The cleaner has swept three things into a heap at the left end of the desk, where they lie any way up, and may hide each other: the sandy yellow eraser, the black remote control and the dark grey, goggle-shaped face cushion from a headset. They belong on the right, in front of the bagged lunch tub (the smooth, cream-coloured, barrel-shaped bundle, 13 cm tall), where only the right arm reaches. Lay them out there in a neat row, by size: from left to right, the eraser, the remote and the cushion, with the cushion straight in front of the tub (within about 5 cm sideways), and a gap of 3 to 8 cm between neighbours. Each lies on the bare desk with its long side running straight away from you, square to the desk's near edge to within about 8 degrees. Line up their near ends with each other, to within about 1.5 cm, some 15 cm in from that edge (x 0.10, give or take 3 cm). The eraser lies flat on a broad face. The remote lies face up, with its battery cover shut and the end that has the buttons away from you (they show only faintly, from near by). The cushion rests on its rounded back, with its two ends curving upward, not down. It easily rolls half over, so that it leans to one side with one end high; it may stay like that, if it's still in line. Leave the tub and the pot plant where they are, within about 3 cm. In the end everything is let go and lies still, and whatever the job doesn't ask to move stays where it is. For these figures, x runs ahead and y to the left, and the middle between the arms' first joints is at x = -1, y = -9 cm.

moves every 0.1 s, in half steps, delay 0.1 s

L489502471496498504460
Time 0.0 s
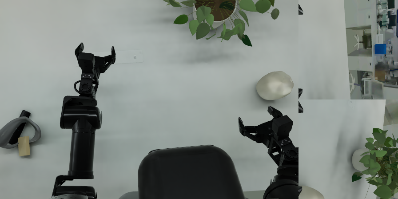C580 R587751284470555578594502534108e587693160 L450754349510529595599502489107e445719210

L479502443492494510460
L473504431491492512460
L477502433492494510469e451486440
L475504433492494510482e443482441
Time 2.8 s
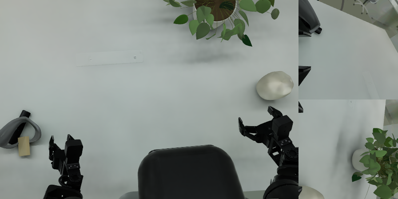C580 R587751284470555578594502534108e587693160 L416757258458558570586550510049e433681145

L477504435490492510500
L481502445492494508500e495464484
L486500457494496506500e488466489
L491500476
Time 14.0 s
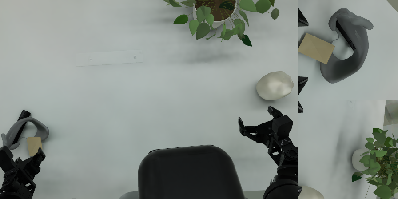C580 R587751284470555578594502534108e587693160 L385775243484583553592494538081e412671153

L491516476502532506500
L491512478502526506500
L493510484502522506500e498496500
L495512484502520504500
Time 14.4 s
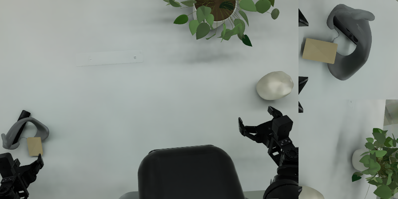C580 R587751284470555578594502534108e587693160 L383777240491582557598498519081e410669153

L495508488504520504500
L495508488504522504500
L496508490502516502500
L496506492
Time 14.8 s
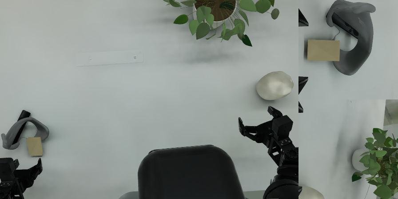C580 R587751284470555578594502534108e587693160 L382779237498580560600500503081e409669154

hold
hold
hold
L501520520502500500500
L500538536504500500500
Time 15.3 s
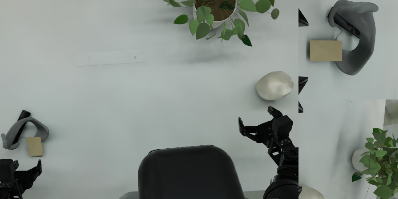C580 R587751284470555578594502534108e587693160 L382780238498580560600500503081e409670155

L500528532
L499524526
L499528524
L501528524
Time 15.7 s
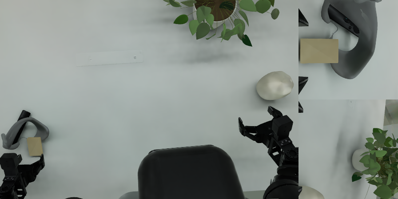C580 R587751284470555578594502534108e587693160 L382787244498579561600500502081e408677159

L499522520
L499512512
L500510510
L500512508
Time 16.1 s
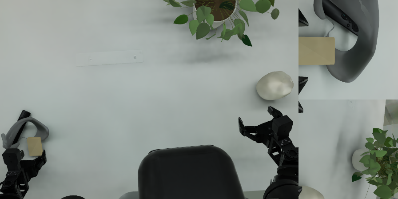C580 R587751284470555578594502534108e587693160 L382789247498579562600500502081e408680162

L500514510
L500512510
L500512510
L500512508
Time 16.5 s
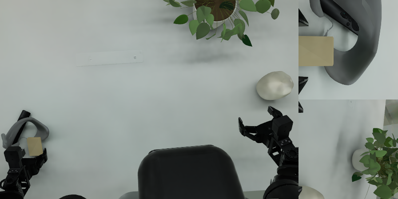C580 R587751284470555578594502534108e587693160 L382792249498579561600500503081e408683164

L502508506500500500460
L502502502500500500460
L500500500500500500460
L500500500500500500460
